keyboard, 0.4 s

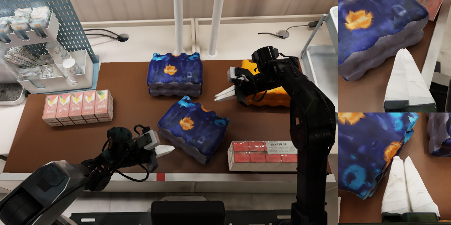R 125 736 448, -80 60 4, 5 0 100, 0. L -42 736 269, 83 46 32, 36 0 -93, 0. Camera 908, -5 88 47, 100 6 0

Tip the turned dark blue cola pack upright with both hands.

L> a7 r2 w52 i1 q4 l3
